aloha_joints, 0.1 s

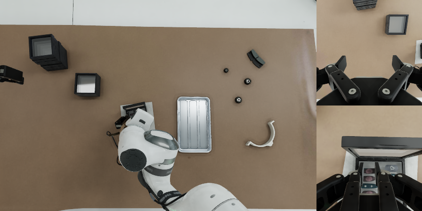R joints 50 29 -7 -109 -36 159 64, 520 95 29, 46 12 -88, 24 -97 0, 21. L joints 1 0 -3 -97 -1 101 1, 581 421 315, 3 -1 -100, 0 -100 1, 88. Camera 427 7 886, 15 -3 -99, 0 -100 3
[0.016, 0.002, -0.059, -1.691, -0.012, 1.756, 0.016, 1.00, 0.879, 0.506, -0.123, -1.899, -0.622, 2.782, 1.111, 0.24]

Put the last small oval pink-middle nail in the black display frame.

[0.016, 0.002, -0.059, -1.691, -0.012, 1.756, 0.016, 1.00, 0.890, 0.490, -0.133, -1.904, -0.625, 2.775, 1.130, 0.00]
